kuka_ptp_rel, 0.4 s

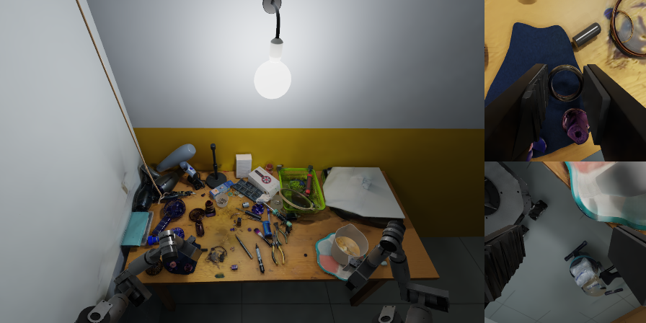R joints 130 -46 -70 -112 81 148 10, 281 -448 115, 0 1 -100, 66 -75 0, 72. L joints 38 86 -65 -109 -38 121 -41, 402 221 56, 25 -15 -96, -50 -87 0, 27. Camera -89 16 1133, 70 -1 -71, 1 -100 2

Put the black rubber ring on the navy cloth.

L: PTP_REL {A1 2.68, A2 -0.40, A3 1.07, A4 0.22, A5 1.79, A6 -3.04, A7 1.23}
L: GRIP(21.3)
